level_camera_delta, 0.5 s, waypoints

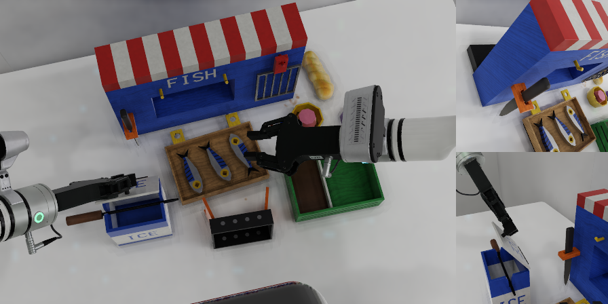R 41 850 303, -88 46 13, 14 1 99, 26. L -155 853 249, 59 69 42, 79 -59 -14, 17. Camera 1032, 0 95 33, 100 0 0

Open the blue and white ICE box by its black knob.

R500500500500500500501 L495497528460501494495
